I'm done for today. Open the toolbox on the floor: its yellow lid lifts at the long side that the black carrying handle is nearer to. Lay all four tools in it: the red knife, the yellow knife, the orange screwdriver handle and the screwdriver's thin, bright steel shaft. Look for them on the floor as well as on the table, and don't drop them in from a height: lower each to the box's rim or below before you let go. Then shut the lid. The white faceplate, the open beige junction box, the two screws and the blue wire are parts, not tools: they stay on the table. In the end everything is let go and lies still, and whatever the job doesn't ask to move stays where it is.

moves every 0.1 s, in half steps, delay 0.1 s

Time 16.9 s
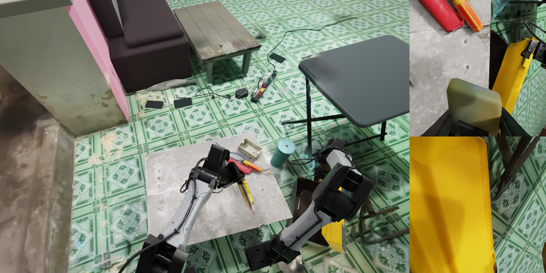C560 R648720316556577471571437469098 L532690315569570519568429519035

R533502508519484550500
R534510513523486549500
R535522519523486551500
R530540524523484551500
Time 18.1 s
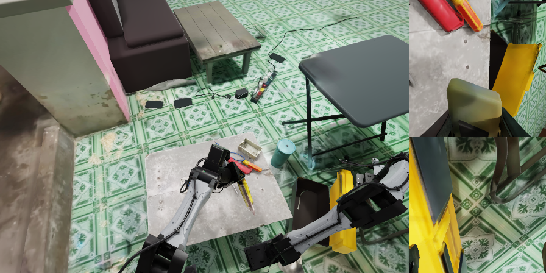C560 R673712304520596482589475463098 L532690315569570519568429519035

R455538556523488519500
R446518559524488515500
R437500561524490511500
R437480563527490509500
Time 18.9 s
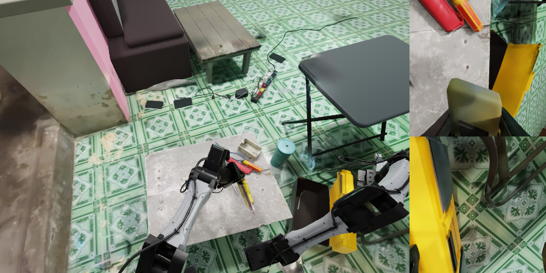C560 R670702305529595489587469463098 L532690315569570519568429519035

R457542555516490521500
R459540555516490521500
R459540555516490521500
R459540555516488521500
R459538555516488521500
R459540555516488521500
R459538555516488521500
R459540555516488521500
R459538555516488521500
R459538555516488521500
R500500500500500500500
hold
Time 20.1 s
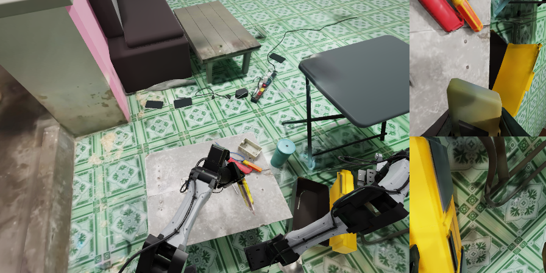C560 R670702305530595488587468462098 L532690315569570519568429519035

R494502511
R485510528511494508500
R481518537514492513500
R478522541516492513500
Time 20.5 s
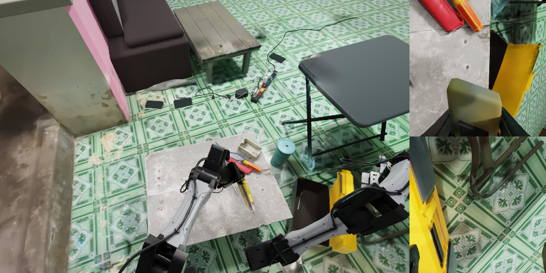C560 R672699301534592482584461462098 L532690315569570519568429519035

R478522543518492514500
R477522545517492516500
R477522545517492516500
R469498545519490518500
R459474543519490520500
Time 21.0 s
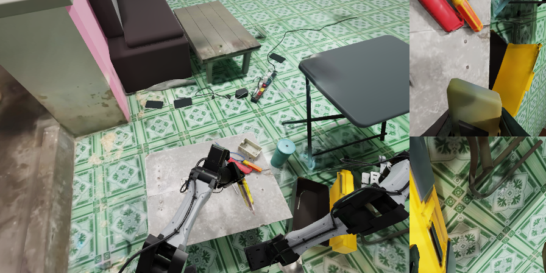C560 R672699301535592481584461462098 L532690315569570519568429519035

R430468548526486525500
R402474553530484532500
R361494557536478546500
R333520555538476556500
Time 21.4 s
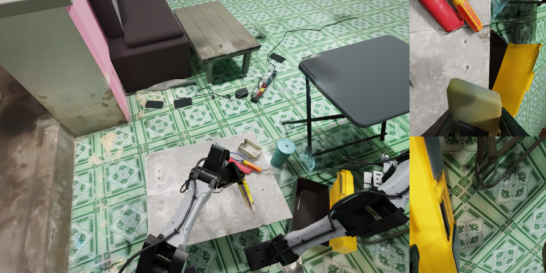C560 R665690298529594483586466462098 L532690315569570519568429519035

R311536561539472564500
R298538567542468567500
R295530569544468568491
R292520566546470568491
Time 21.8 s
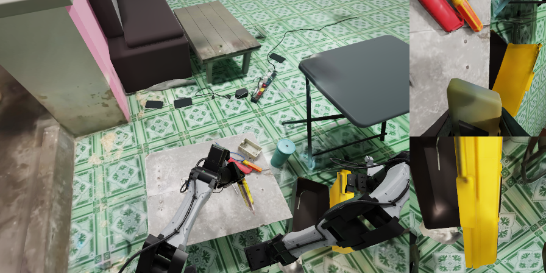C560 R641690297511599493594487467096 L532690315569570519568429519035

R292514564548470568489
R291510562548470570493
R289502559548472570490
R287498557547472572493
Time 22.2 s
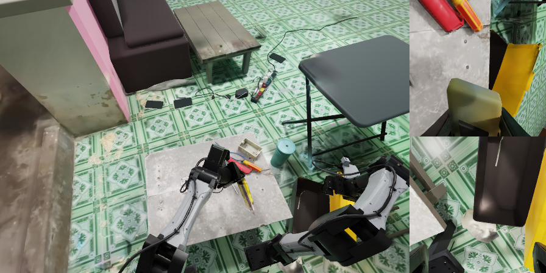C560 R615691298489599506597512478082 L532690315569570519568429519035

R286490553549474573490
R287484547549476575493
R289472539548478577490
R290462531548478580493
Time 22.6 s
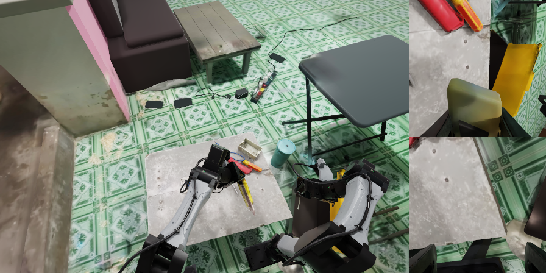C560 R588690300466592518593535493069 L532690315569570519568429519035

R302452523546480580493
R313444517541484581500
R334448517534488576500
R348454516529490573500
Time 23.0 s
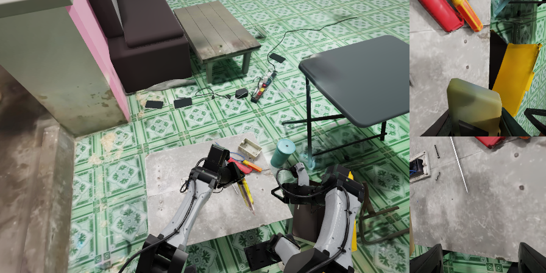C560 R563687299445579528583554512060 L532690315569570519568429519035

R372470520518494565500
R388480519507496558500
R416482512498498553500
R435480502491498547500
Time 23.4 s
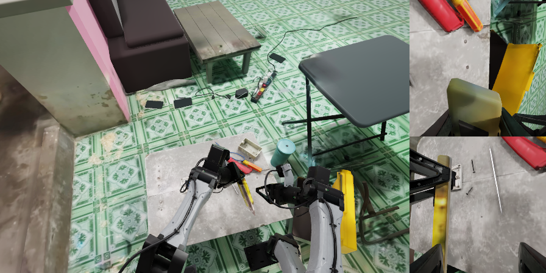C560 R550687302436568536577560524060 L532690315569570519568429519035

R447478498492494541500
R451478499497492538500
R453478499499490536500
R455478500499488536500
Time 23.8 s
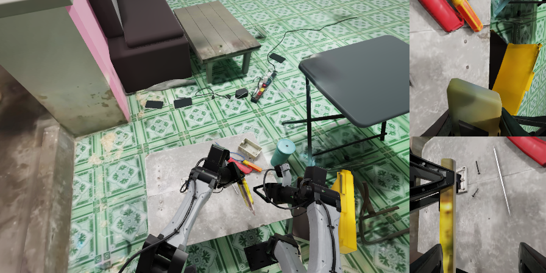C560 R548687302434566536574564518060 L532690315569570519568429519035

R455480500501488535500
R455480500501488535500
R455480500499488535500
R455480500499488535500
R455480500499488535500
R455480500499488535500
R455480500499488535500
R461480501502490533500
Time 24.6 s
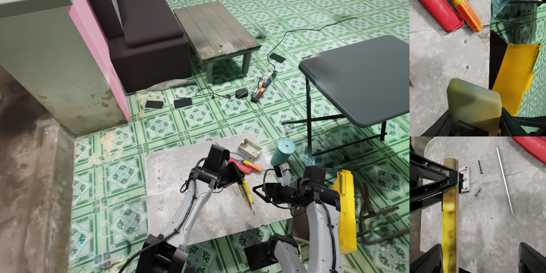C560 R546687302432565534573566519060 L532690315569570519568429519035

R467478502503494529500
R475476503506496523500
R477476502506496520500
R479478502506496520500
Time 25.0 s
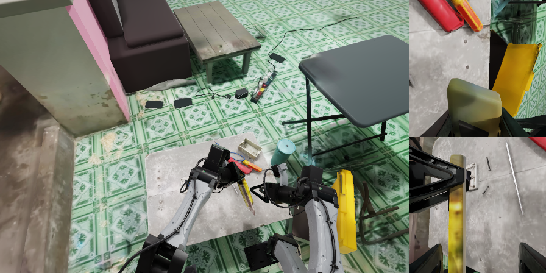C560 R545687302428562532569570519060 L532690315569570519568429519035

R479478502506496520500
R479478502506496520500
R481478503507496518500
R481478503507496518500
R483480503505496517500
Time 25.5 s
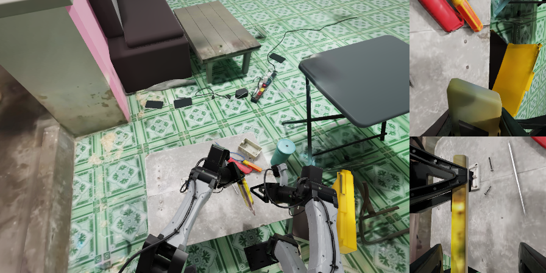C560 R544686302427561532568571519060 L532690315569570519568429519035

R483480503505498515500
R485482503505498515500
R485482503506498513500
R485482503506498513500
R485482503506498513500
R485482501506498513500
R485482501506498513500
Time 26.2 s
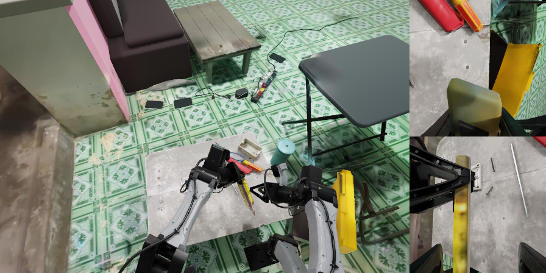C560 R544686302427560532567572519060 L532690315569570519568429519035

R487482502504498513500
R489484502504498511500
R489484502504498511500
R491486502504498511500
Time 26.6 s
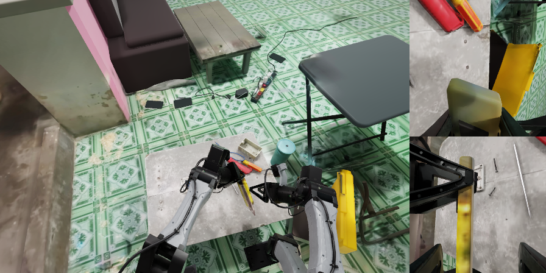C560 R543686302426559532566573520060 L532690315569570519568429519035

R491486502504498509500
R491486502504498509500
R491486502504498509500
R491486502504498509500
R491486502504498509500
R491486502504498509500
R491488502503498507500
R496492501503498505500
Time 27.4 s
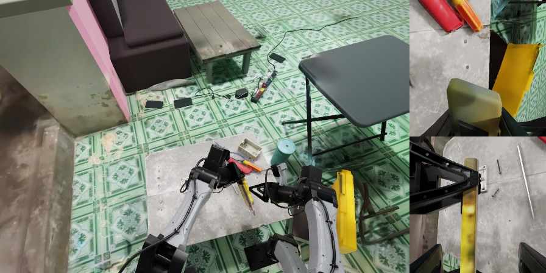C560 R542685302424557532564574521060 L532690315569570519568429519035

R498494502
R500496502
hold
hold
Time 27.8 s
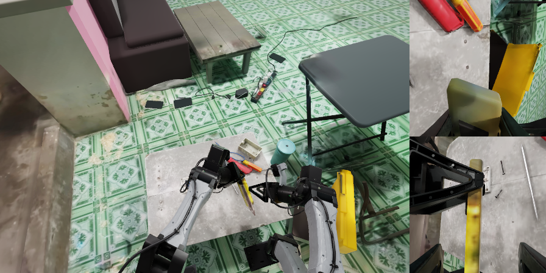C560 R542684302423555532563575521060 L532690315569570519568429519035

R481510503498500498500
R463522501495500493500
R456530496489504494500
R463536493481510492500
R474536495479514492500
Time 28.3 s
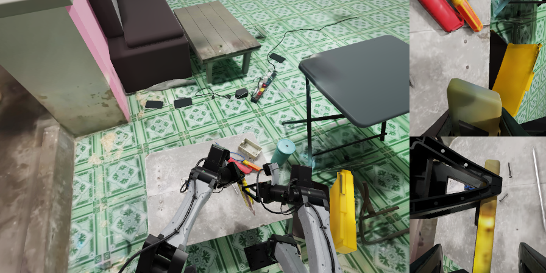C560 R535686303423556531564572529060 L532690315569570519568429519035

R482532497479514492500
R494522501483514493500
R502516502489512496500
R507512503493510497460
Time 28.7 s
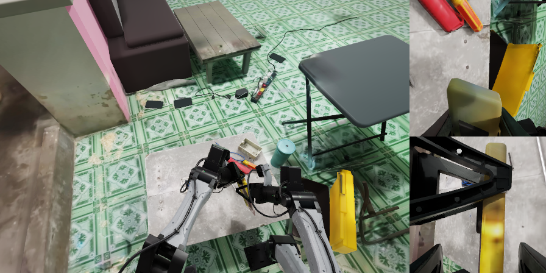C560 R531690302425559529566572522060 L532690315569570519568429519035

R506508501495508495460
R506506501497506495461
R504504501498504498479
R500498500500502502488
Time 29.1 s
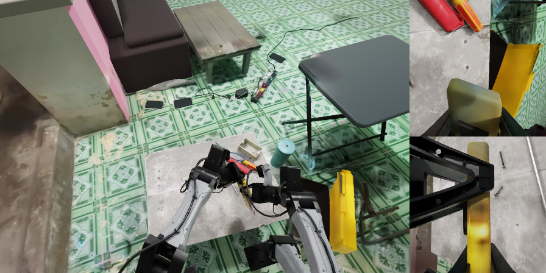C560 R532691302427562530568571519013 L532690315569570519568429519035

R500498500500502502488
R500498500500502502488
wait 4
L500500500500500500520
L500500500500500500520
L500500500500500500517
hold
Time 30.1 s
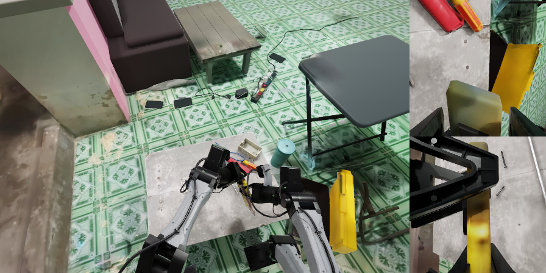C560 R532691302427561530567572518012 L532690315569570519568429519053

hold
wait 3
L481480494
L461460490
R526506501500502490490 L432438481503500505500
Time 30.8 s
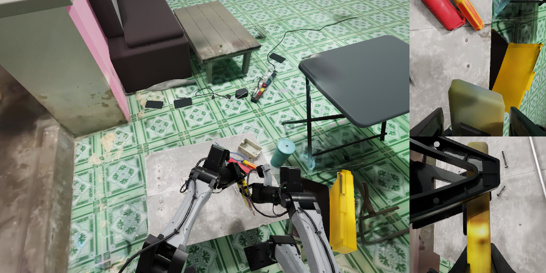C560 R532691302427561530567572518012 L532690314568571519568429519054

R551510502499504484490 L408414480511498506500
R582512510501508474490 L375424470516496521500
R594502518508504467490 L361444461520496534500
R610500521511502461490 L346468454520496547513
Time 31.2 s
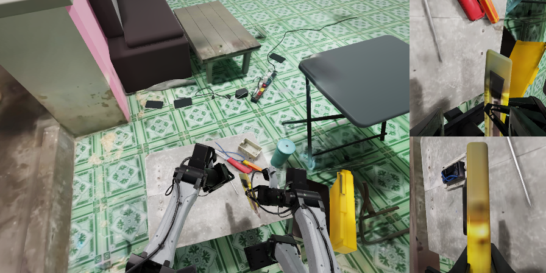C560 R540694300432567529572569508012 L516682308563576516572435526054

R621506519512500458490 L336480454518494552513
R635516516509500451490 L328488453517494558517
R645522509508500447490 L325492448515494560511
R654534505503502442490 L323496444513496561515
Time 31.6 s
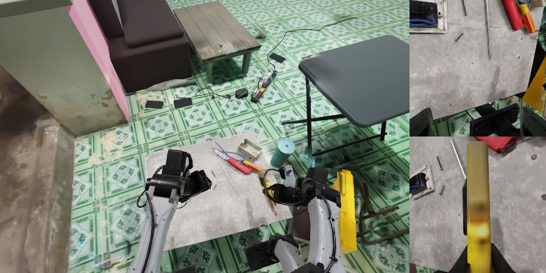C560 R559697302447578534583555502012 L491677300543587524583452528074

R659544500499504441490 L321500437508496563511
R661558500495506440490 L331502435504496562516
R658566494493508440490 L339502435503498560511
R645584485488510445490 L359502438500498553507
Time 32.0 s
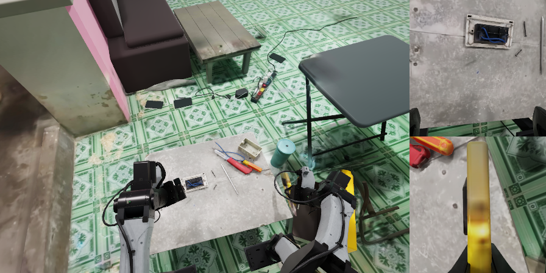C560 R585705305475589539596529496012 L465674293516593532590473533094

R630604472483514450490 L373502441497500548500
R619618466480516453490 L398504446494502540500
R611622464480518455490 L416506451494502533500
R607624462482520456490 L448508464494504523500
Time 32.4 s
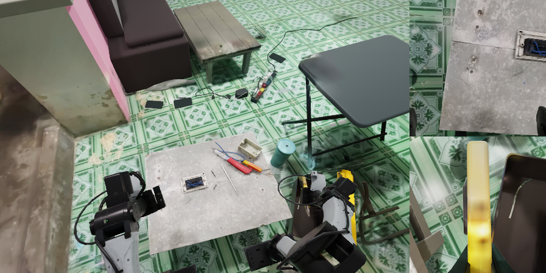C560 R608721306507591541599499487012 L446672286496593535593490536097

R604624459482520458490 L472510474493504517500
R598626456481520462490 L487510481494504511500
R594628455482520466490 L489510484494502509500
R574630455483518474490 L491510484495500507500
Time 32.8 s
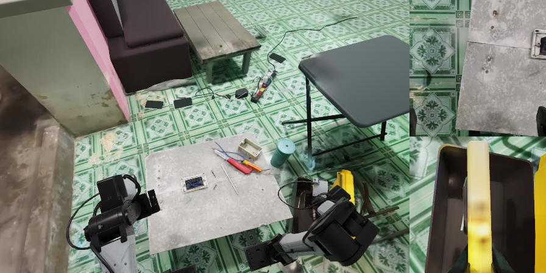C560 R628740305535585539593473476012 L442672285491593535594496535097

R553632455483514482490 L491510484495500507500
R526628460483508493490 L491510484495500505500
R515622466486506497490 L493510484495500505500
R518602479491504496490 L493510484495500505500
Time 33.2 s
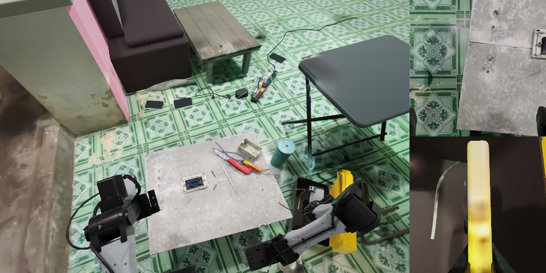C560 R635761300545583534588463471012 L442672284491593534594497535097

R521590486493502497490 L493510484495500505500
R519578487494502497490 L493510484495500505500
R516570489494502497490 L493510484495500505500
R514556490 L492508486
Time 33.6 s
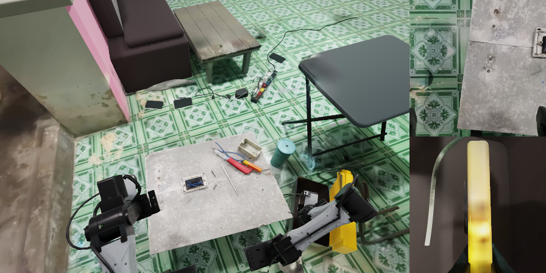C560 R636776299546583532588462472012 L442673284490594534594497534097

R512548490 L494504491
R512530490 L497502495
R512518492 L499502496
R511510494 L499502496
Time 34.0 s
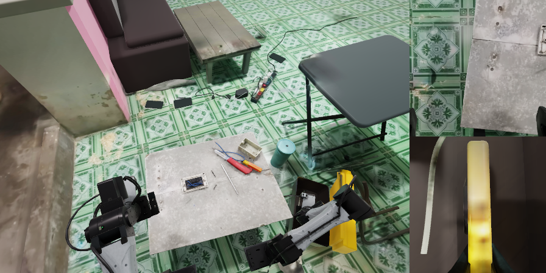C560 R636782298546583532588462472012 L441673283489594533594499534097

R513508494 L499502496
R509508494 L498502498
R510508492 L498502498
R510508492 L499502496
R510508492 L498502498
R509508494 L498502498
R509508494
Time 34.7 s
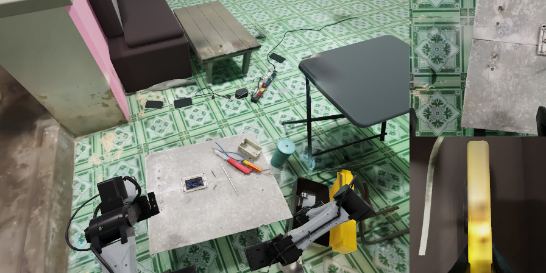C560 R637782298546583532588462472012 L441673283489594533594499534097

R507506493
R505506493
R505506493
R505506493
R505508493
R505506493
R505504495
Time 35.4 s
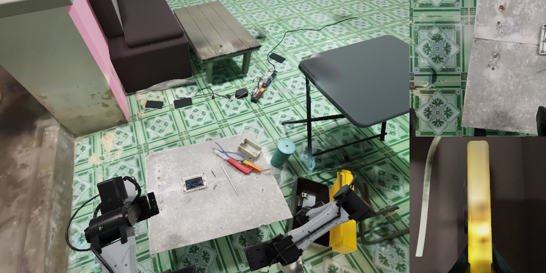C560 R637783298546583531588462472012 L441673283489594532594500534097

R505502497
R505502497
R505502497
R505502497
R505502497
R505502497
R502502498
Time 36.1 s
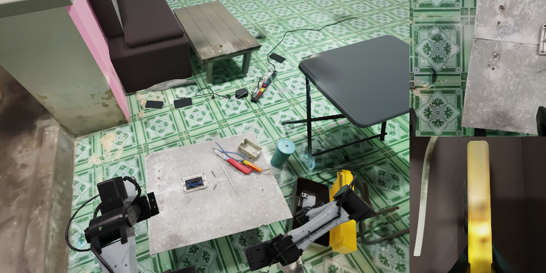C560 R637783298547583531588461472012 L441673283489594532594500534097

hold
hold
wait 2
R500500500500500500516
R500500500500500500516
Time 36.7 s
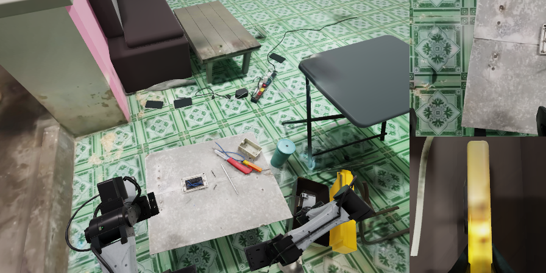C560 R638783297547583530587461472013 L441673283489594532594500534097

R500500500500500500513
hold
hold
hold
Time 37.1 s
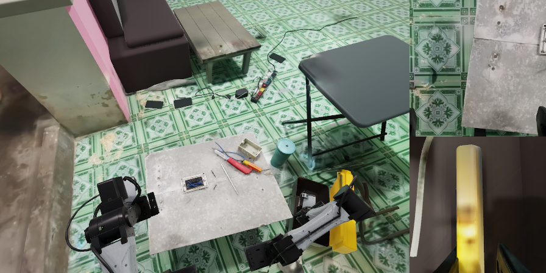C560 R638783297547583530587460472027 L441673283489594532594500534097

R498478502
R497456504
R497424506
R506396513
R503376519503500494500
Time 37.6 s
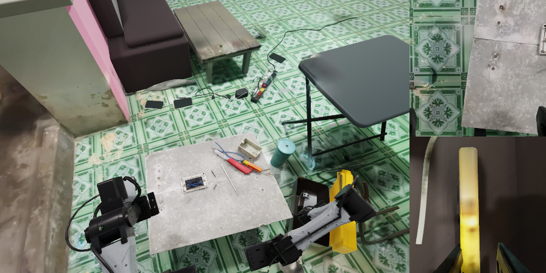C560 R637778297546584529588462472027 L441673283489594532594500534097

R494368519
R472358529500494498500
R454354536498492502500
R433356542493488503500
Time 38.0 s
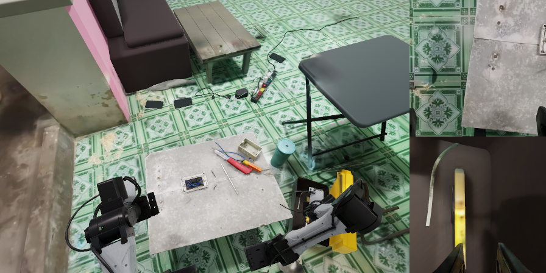C560 R634758298543586527590463476027 L441673283489594532594500534097

R422358546491488502500
R413366549491486504500
R420364556493486503500
R423360563496488501500
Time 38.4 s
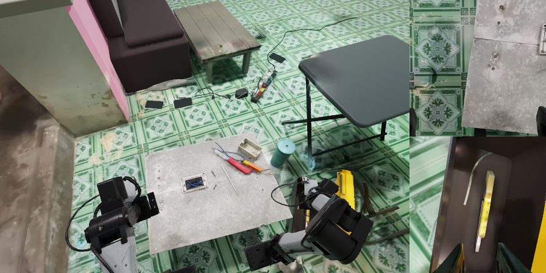C560 R617737302532593520595469491027 L441673283489594532594500534097

R417362561498488502500
R406372557497488504507
R398380556497488506507
R384394553498488508506
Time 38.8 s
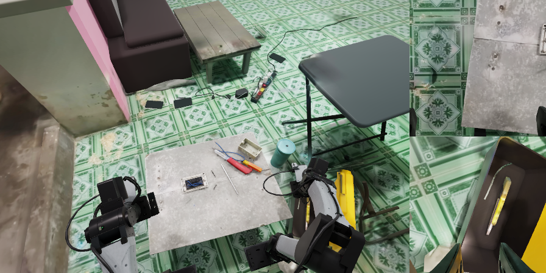C560 R601718309524596513597475507032 L441673283489594532594500534097

R374404551498488510500
R361426545498488512500
R354444541497488514500
R343472533493488517505
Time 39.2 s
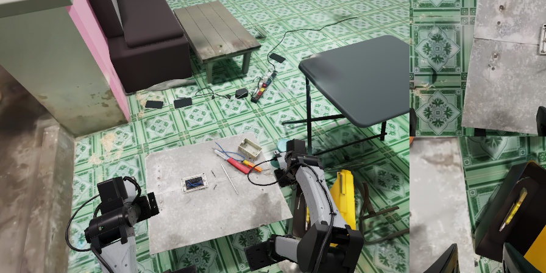C560 R579703317518598510596480522036 L441673283489594532594500534097

R336484526492488519505
R337494522492490519505
R342496517492492519500
R357502511490494519500
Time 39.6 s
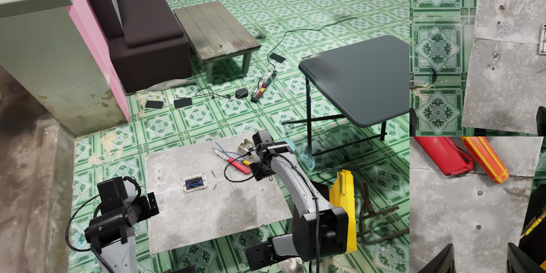C560 R553702322510599506593488535042 L441673283489594532594500534097

R368504507491494517500
R387512505493494515500
R400518501493494513500
R429528497494498511500
